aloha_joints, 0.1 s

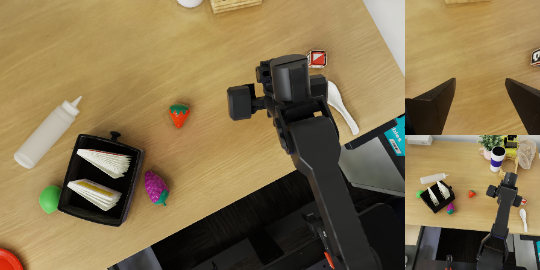R joints -15 132 111 -39 0 5, 545 -148 78, 48 -13 -87, -34 -94 -4, 63. Camera 484 36 858, 5 -2 -100, -48 -88 0
[-0.263, 2.296, 1.933, -0.685, 0.006, 0.094, 0.74]

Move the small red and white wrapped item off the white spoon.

[-0.373, 2.323, 1.933, -0.615, 0.009, 0.054, 0.75]
